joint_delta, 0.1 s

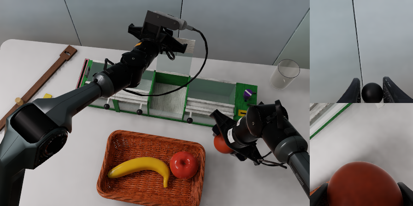R joints 19 93 -58 5 52 56, 290 -191 141, 12 17 -98, -63 -75 -20, 59. L joints -33 131 -101 -88 -18 83, 581 2 220, 87 -26 -42, -29 -96 -2, 18. Camera 20 -35 939, 41 5 -91, 12 -99 0

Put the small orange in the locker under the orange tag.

R614519379455576738488 L500500500500500500494
